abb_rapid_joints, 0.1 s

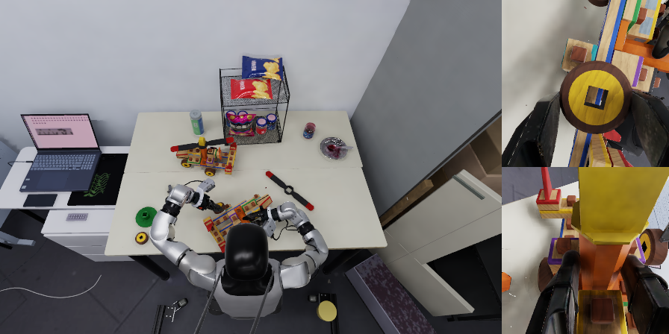R joints -39 -41 32 9 4 -52 59, 231 0 129, -13 92 -36, 42 38 82, 28. L joints -75 68 -48 12 -66 77 -60, 283 124 153, -2 -71 -70, -61 -55 57, 51. Camera -157 8 1169, 53 -2 -85, -1 -100 2
T_ROB_R: MoveAbsJ [-39.3,-40.7,32.2,9.5,3.6,-51.7,58.7], vmax, fine, tool0;
T_ROB_R: g_MoveTo 27.8;
T_ROB_L: MoveAbsJ [-75.1,67.7,-48.5,11.6,-66.1,77.1,-59.7], vmax, fine, tool0;
T_ROB_L: g_MoveTo 51.2;

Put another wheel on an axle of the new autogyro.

T_ROB_R: g_MoveTo 0.0;
T_ROB_L: MoveAbsJ [-75.7,67.1,-48.8,11.8,-65.7,77.4,-59.6], vmax, fine, tool0;
T_ROB_L: g_MoveTo 10.7;
